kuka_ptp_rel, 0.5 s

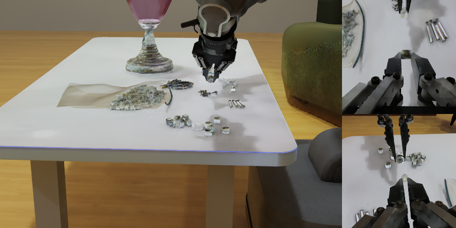R joints -67 64 -10 89 -10 8 -35, 266 100 98, 16 87 -47, 98 -10 16, 7. L joints 53 -30 23 -92 -4 -16 39, 272 168 87, 5 -69 -72, -98 9 -15, 14. Camera 286 1347 365, 6 -95 -30, -100 -7 0

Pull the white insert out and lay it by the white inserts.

R: PTP_REL {A1 -3.65, A2 -12.37, A3 4.35, A4 13.51, A5 -2.54, A6 -20.30, A7 -4.36}
R: GRIP(0.0)
L: PTP_REL {A1 0.69, A2 5.29, A3 0.63, A4 -6.50, A5 3.54, A6 16.48, A7 1.14}
L: GRIP(0.0)
